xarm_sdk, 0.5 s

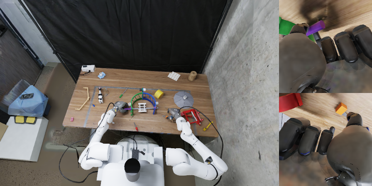R 433 -263 61, 1 3 -100, -97 23 -1, 43, tips -76 -137 231, -72 -190 232, -31 -138 134, -12 -143 127, 7 -146 125. L 494 128 26, 4 -39 -92, 100 8 1, 14, tips -49 158 217, -49 182 219, -18 147 127, 0 153 117, 17 159 112. Camera -125 -11 1378, 51 2 -86, 5 -100 1
right.set_servo_cartesian([433.5, -263.1, 61.4, -179.7, 1.9, -103.2])
right.set_gripper_position(382)
right.move_thumb(-76.2, -136.8, 230.8)
right.move_index(-72.3, -189.5, 231.5)
right.move_middle(-30.6, -137.6, 134.4)
right.move_ring(-12.2, -142.6, 127.0)
right.move_little(6.6, -146.1, 125.4)
left.set_servo_cartesian([493.7, 127.5, 26.3, 179.6, 22.8, 94.2])
left.set_gripper_position(125)
left.move_thumb(-48.8, 158.3, 217.2)
left.move_index(-49.4, 182.0, 218.5)
left.move_middle(-17.8, 147.0, 126.6)
left.move_ring(-0.4, 152.9, 117.2)
left.move_little(17.2, 158.9, 112.1)

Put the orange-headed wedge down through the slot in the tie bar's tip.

right.set_servo_cartesian([431.8, -262.6, 28.0, -179.8, 1.8, -102.2])
right.set_gripper_position(297)
right.move_thumb(-74.0, -141.1, 230.3)
right.move_index(-71.1, -185.8, 231.1)
right.move_little(6.6, -146.2, 125.3)
left.set_servo_cartesian([493.6, 127.5, 26.3, 179.6, 22.7, 94.2])
left.set_gripper_position(0)
left.move_thumb(-48.9, 158.1, 217.3)
left.move_index(-49.3, 181.8, 218.5)
left.move_ring(-0.4, 152.9, 117.3)
